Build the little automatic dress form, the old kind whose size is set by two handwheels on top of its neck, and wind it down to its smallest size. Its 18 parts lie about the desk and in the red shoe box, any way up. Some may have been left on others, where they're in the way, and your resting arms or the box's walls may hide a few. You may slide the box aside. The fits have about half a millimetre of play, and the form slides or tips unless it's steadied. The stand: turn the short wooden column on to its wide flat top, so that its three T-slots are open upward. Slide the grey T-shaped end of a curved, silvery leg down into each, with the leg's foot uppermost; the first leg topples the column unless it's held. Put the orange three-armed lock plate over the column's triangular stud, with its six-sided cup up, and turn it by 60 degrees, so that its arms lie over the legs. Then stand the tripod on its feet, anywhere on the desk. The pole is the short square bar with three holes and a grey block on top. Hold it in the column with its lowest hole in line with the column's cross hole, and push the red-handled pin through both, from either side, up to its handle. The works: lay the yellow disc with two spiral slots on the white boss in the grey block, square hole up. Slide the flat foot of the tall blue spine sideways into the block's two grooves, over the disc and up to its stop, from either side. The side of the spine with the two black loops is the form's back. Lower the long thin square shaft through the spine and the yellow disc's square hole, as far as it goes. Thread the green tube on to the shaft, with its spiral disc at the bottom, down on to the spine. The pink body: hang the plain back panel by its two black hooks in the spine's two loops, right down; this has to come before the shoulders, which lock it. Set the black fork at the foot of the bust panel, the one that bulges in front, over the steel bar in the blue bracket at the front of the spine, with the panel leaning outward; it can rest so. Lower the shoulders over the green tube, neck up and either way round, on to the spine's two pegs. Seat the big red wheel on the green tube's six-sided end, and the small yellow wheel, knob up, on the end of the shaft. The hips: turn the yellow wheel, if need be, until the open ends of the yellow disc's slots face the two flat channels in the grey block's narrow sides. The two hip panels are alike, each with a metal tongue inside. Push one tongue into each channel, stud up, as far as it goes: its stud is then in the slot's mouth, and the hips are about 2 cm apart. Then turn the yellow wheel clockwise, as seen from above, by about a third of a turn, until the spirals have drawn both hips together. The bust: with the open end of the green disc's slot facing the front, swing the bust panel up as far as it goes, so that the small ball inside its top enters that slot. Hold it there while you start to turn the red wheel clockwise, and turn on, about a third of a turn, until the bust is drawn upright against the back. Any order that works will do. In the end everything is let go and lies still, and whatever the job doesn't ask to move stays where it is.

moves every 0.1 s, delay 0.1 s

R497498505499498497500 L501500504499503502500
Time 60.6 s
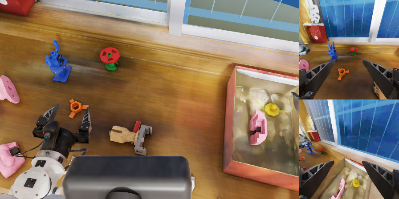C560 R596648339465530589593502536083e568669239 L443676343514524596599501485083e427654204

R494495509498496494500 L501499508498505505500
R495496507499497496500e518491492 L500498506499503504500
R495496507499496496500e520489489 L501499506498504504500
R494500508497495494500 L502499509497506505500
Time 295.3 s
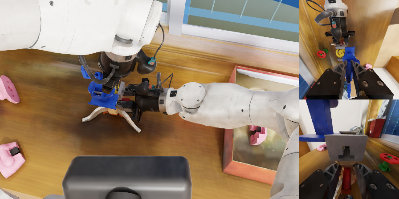C560 R469690358406526521521499598030e578623308 L473648346475597506477500403010e442546294

L502500507
L501500505
hold
hold
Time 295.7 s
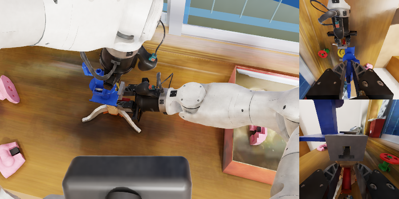C560 R469690358406526521521499598030e578623308 L474648348475597506477500403010e443547295

hold
L500500502
L501500503
L501500505
L502500507
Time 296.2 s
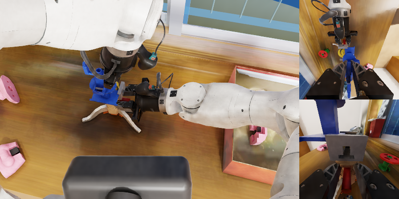C560 R469690358406526521521499598030e578623308 L474648349475597506477500403010e443547295

L501500506
L501500506
L502500507
L502500506
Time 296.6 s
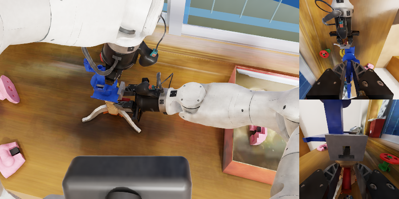C560 R469690358406526521521499598030e578623308 L474648352475597506477500403010e445548296

L501500506
L501500507
L502500506
L502500506
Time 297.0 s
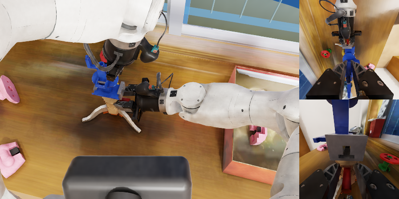C560 R469690358406526521521499598030e578623308 L475648354475597506477500403010e446549298

L501500506
L501500506
L501500505
L501500503
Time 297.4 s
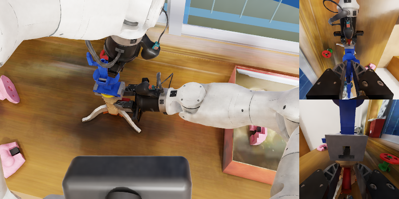C560 R469690358406526521521499598030e578623308 L475649356475597506477500403010e447550299

L501500502
L500500502
L500500502
L500500502
L500500502
L500500502
hold
R500500500500500500518 L500500502501500500518
R500500500500500500518 L500500502501500500518
